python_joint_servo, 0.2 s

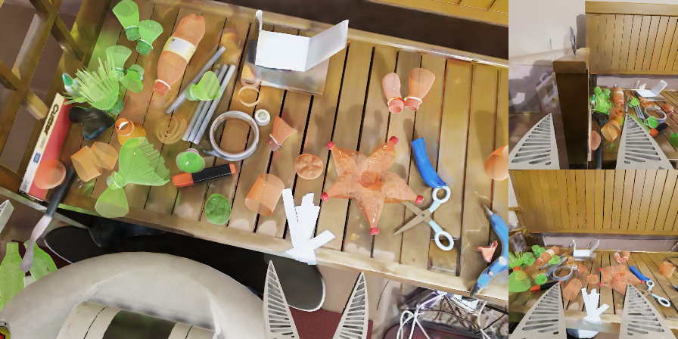R joints -123 0 9 -165 6 -27 9, 348 -227 183, 90 10 -42, 10 -99 -1, 110. L joints 128 -3 -9 -164 -6 16 -5, 341 264 206, 94 1 -35, 1 -100 0, 119. Camera 293 -155 809, 28 6 -96, 22 -98 0
right.servo_j([-2.148, 0.004, 0.154, -2.887, 0.100, -0.472, 0.149])
right.gripper.move(0.110)
left.servo_j([2.229, -0.049, -0.155, -2.860, -0.110, 0.287, -0.090])
left.gripper.move(0.119)

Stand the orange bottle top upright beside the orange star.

right.servo_j([-2.000, -0.084, 0.152, -2.918, 0.096, -0.676, 0.183])
right.gripper.move(0.103)
